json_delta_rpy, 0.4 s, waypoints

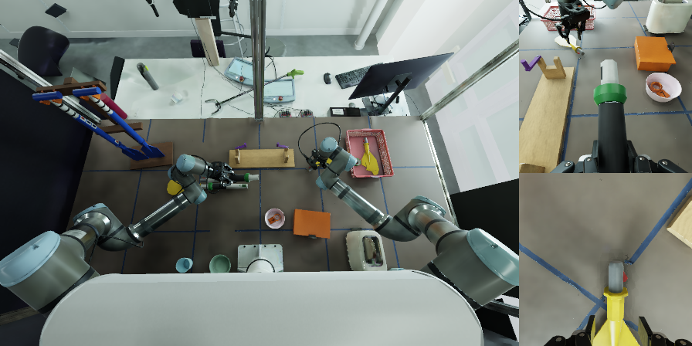R 619 -386 62, 7 -11 -99, 82 57 0, 56. L 480 137 205, -1 -63 -77, -100 3 -1, 37. Camera 152 -4 1276, 32 0 -95, -2 -100 -1

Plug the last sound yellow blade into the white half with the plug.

{"right": {"position": {"x": 0.7, "y": -1.4, "z": -42.1}, "rotation": {"roll": -0.4, "pitch": -0.3, "yaw": -0.6}, "grip": 0.59}, "left": {"grip": 0.00}}
